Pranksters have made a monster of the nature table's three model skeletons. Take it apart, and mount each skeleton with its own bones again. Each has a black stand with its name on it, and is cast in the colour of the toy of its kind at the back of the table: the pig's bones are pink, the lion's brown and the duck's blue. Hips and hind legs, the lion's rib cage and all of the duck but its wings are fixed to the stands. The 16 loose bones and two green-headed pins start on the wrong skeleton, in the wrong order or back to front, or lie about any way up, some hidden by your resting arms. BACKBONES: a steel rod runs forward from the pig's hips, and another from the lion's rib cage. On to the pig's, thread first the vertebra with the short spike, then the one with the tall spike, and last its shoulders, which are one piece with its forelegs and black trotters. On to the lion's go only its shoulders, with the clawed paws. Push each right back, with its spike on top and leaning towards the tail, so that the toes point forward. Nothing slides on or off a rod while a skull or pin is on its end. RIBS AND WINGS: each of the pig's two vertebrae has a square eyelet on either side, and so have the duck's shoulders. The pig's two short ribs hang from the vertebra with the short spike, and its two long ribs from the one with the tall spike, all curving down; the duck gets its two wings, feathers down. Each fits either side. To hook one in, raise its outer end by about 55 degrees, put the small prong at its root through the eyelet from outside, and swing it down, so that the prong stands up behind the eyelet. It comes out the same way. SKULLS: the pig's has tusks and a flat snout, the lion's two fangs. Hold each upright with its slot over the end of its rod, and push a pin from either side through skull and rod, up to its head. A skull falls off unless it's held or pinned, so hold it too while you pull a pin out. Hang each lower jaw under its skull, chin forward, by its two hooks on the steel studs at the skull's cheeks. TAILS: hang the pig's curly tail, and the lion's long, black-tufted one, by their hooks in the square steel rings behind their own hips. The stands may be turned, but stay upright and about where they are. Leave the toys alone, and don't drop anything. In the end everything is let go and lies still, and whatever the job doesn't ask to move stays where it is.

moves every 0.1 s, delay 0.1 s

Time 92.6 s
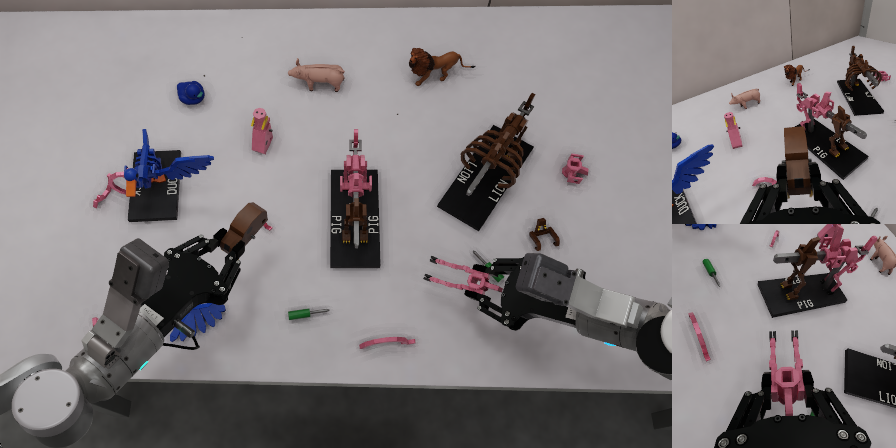C567 R543689311427552545538476589028e625609229 L467670321556526579582500442021e373624219

R506519479495518522490
R505520481495515518490e499516497
R504521484495511514490e498517500
R502519490497506508490
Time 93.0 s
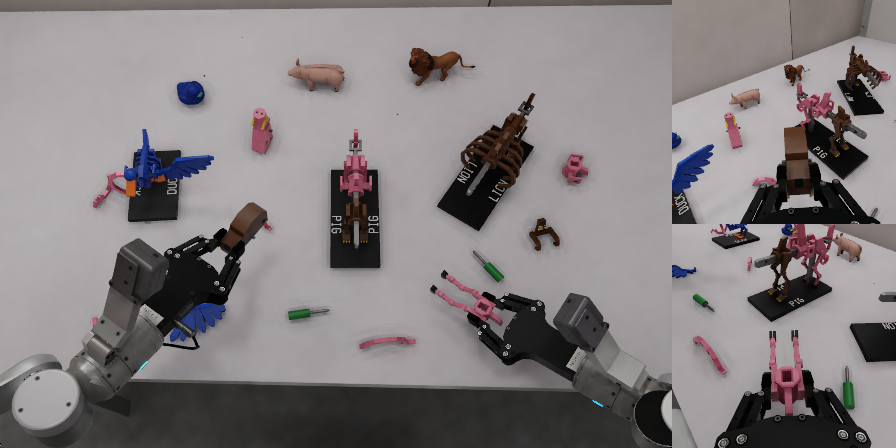C567 R545695305427532561563495578028e626614227 L467670321556526579582500442021e373624219

R501520494499503502490
R500517498
R499518498
R500516499
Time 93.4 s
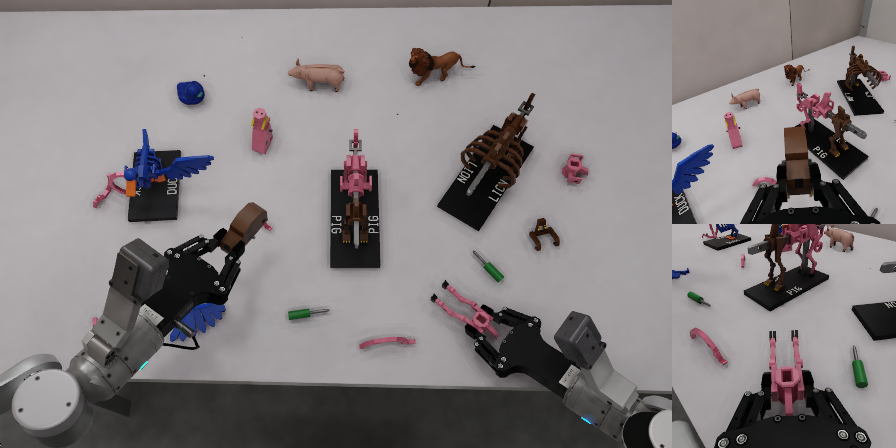C567 R546702303429529564567499575028e624618229 L467670321556526579582500442021e373624219

R500515498
R500509498
R500504498
hold
